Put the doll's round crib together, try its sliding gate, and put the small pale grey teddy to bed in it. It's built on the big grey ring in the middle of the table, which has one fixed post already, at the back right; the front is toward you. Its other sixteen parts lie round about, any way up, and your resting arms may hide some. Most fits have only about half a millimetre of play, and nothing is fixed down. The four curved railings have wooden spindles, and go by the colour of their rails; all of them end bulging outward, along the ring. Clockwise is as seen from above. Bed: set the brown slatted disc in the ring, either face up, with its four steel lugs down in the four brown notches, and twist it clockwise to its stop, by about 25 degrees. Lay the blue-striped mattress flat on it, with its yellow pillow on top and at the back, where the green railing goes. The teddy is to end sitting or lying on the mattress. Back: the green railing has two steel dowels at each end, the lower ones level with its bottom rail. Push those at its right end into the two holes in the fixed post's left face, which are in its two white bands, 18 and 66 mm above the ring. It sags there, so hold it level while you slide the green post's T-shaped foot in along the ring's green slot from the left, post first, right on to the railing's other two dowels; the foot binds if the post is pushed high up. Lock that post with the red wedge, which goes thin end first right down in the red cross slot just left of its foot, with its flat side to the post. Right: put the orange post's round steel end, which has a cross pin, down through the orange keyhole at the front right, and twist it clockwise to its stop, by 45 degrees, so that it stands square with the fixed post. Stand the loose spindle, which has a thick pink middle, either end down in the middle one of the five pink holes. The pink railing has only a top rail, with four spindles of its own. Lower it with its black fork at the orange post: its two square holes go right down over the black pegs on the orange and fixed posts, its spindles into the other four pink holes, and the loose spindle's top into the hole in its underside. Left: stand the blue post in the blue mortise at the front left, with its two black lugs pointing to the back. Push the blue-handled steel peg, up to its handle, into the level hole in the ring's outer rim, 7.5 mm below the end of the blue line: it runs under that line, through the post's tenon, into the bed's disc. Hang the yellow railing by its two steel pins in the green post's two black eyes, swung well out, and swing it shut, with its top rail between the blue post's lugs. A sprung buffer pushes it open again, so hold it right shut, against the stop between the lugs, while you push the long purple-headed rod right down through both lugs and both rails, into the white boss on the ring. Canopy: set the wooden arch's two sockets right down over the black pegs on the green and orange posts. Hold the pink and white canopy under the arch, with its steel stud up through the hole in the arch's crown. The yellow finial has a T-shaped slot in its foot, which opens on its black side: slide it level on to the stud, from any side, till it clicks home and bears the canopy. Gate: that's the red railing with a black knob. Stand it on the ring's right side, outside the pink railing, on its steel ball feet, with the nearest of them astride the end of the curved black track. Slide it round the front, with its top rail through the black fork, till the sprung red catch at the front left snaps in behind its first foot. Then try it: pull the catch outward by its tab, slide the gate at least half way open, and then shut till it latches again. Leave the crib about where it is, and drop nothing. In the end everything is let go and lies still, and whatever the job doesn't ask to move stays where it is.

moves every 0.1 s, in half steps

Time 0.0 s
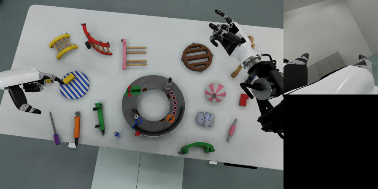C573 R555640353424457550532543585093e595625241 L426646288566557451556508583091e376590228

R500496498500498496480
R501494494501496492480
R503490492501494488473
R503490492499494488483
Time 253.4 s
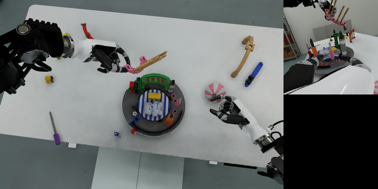C573 R555669291404492528526520595030e614623199 L484636308588518456525561575019e403593261

L527474493491492489490e504488502
L531470493489490487490e506486501
L533468493485490485490e506484501
L535466493483488486490e508482501
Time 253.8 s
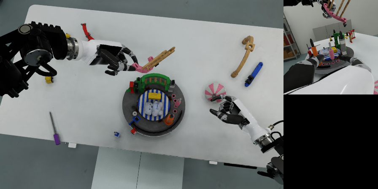C573 R555669291404492528526520595030e614623199 L490631307592505462526566570019e404591261

L537464492481484486490e508480501
L537464492477482486490e508476499
L533468493475482486490e510476499
L531470493473480487490e510474499
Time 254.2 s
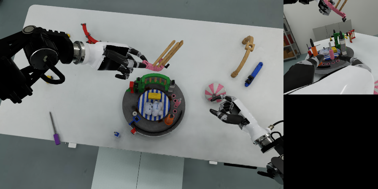C573 R555669291404492528526520595030e614623199 L497625306596489476524576560019e405586261

L528474495469478489490e510474497
L524478496465476491490e512472497
L520486496463474494490e512472495
L516492494461474496490e512472495
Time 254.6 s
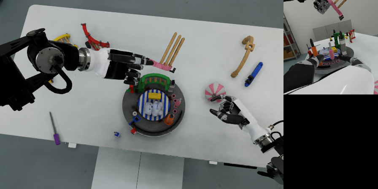C573 R555669291404492528526520595030e614623199 L501621306598479499519589542019e407581261

L509500493460474498490e512470495
L505508491458474500490e511470493
L501512490458472502490e509470491
L497516486456472504490e509472491
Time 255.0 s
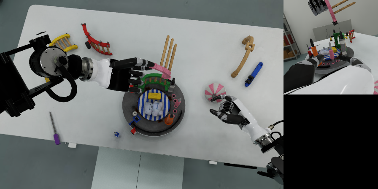C573 R555669291404492528526520595030e614623199 L501624305595484527513598514019e409575259

L490520483456474506490e509472489
L488522479456474506490e509472489
L486524475457474508490e509474489
L485524471459476508490e509474489
